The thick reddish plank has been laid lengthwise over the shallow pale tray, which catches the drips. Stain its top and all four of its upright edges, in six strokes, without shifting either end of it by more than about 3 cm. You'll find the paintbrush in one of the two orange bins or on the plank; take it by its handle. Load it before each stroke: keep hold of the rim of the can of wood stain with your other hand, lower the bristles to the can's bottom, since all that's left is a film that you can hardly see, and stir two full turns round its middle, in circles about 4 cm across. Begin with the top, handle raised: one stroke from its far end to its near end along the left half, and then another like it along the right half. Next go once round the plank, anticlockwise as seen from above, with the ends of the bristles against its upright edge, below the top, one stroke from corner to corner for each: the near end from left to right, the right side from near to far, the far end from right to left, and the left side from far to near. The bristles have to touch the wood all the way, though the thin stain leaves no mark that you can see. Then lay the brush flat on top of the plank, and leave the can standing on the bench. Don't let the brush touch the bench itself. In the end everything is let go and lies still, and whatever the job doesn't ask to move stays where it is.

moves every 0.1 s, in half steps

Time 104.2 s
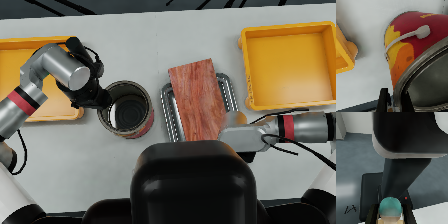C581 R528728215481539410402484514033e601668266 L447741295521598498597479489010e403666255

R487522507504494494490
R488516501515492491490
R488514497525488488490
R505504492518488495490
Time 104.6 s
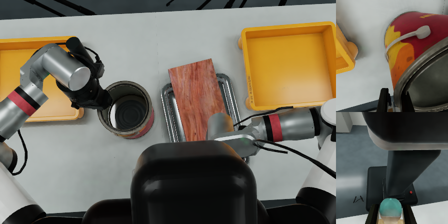C581 R526731214489550414401490507033e595669269 L447741295521598498597479489010e403666255

R520502495510494501490
R528504494506498498490
R529504492506498498490e516482497
R529502492506498498490
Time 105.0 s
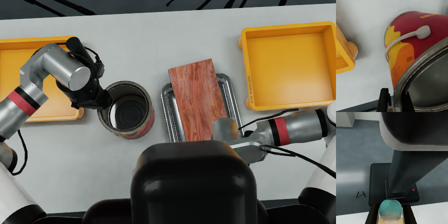C581 R531732213491554416401490504033e598666269 L447741295521598498597479489010e403666255

R528502494506496498490
R529502492506496500490
R522502493506498500490
R524502494506500500490
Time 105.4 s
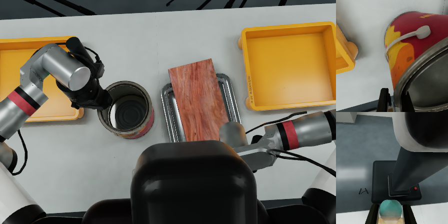C581 R536732212492558419401490502033e601663267 L447741295521598498597479489010e403666255

R526502496506500500490
R530504496506498498490
R528504496
R528502496506500500490
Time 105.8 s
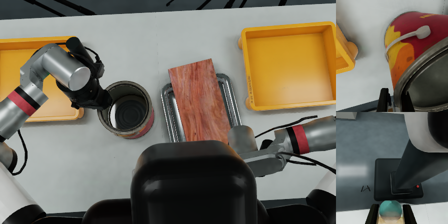C581 R542733211493561421401490501033e606660265 L447741295521598498597479489010e403666255

R530502494506500500490
R530502494506498500490
R520502495
R520502499502500500490
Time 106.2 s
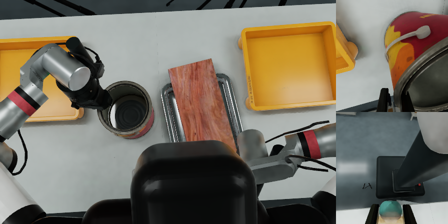C581 R547733210493564423401490500033e610656261 L447741295521598498597479489010e403666255

R524502502504500500490
R530502502506500498490
R530502502
R528502502504498500490
